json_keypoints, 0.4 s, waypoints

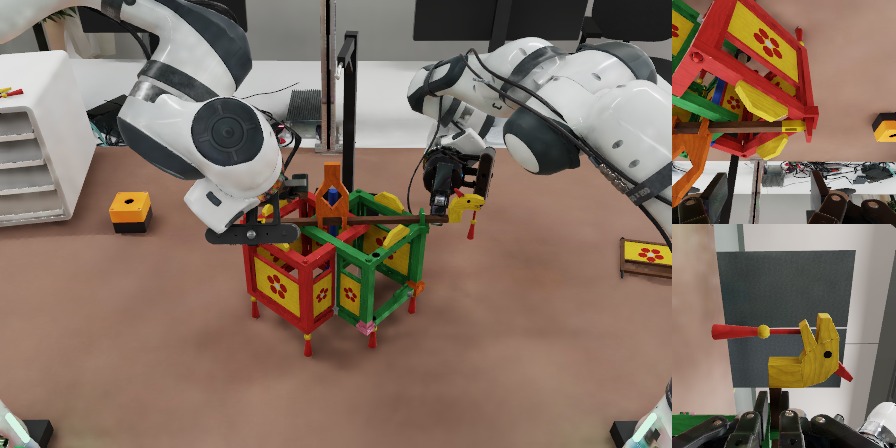R 341 -187 224, -98 22 -1, -1 -1 100, 10. L 272 104 309, 70 0 -71, -2 100 -3, 67. Camera -502 0 817, 81 -1 -59, 0 -100 1
{"right": {"points": [458.2, -213.5, 224.8, 341.2, -187.3, 208.9, 340.9, -187.5, 238.8]}, "left": {"points": [187.8, 104.4, 394.2, 271.4, 147.8, 307.9, 273.4, 60.4, 310.2]}}

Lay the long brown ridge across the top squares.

{"right": {"points": [459.3, -211.8, 224.7, 342.2, -185.8, 213.7, 342.0, -185.9, 233.7]}, "left": {"points": [187.6, 104.3, 394.3, 271.1, 147.8, 308.0, 273.1, 60.2, 310.3]}}
